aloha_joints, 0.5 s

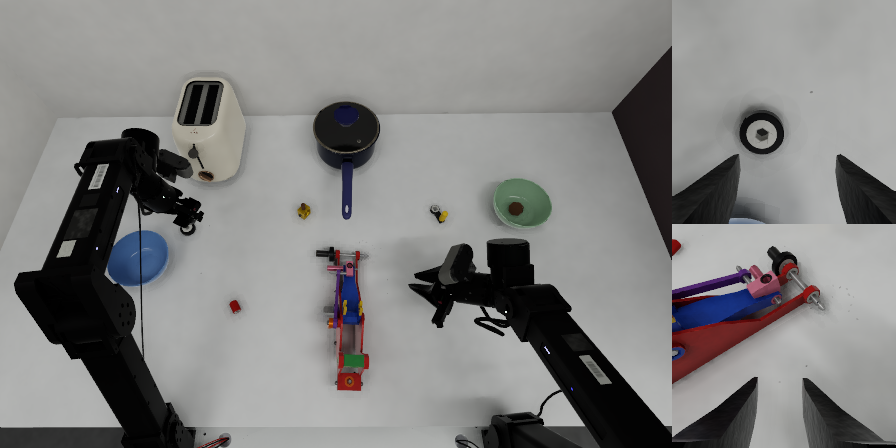R joints 5 72 43 -25 -46 -32, 283 -153 88, 30 75 -59, 82 -52 -24, 25. L joints 7 122 111 -73 6 34, 437 337 78, 10 -9 -99, -46 -89 3, 49. Camera 56 -1 805, 44 1 -90, 0 -100 -1
[0.119, 2.124, 1.938, -1.267, 0.104, 0.590, 0.55, 0.083, 1.265, 0.744, -0.432, -0.795, -0.557, 0.29]

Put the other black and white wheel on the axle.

[0.113, 2.260, 2.050, -1.338, 0.004, 0.581, 0.57, 0.083, 1.265, 0.744, -0.432, -0.795, -0.557, 0.30]
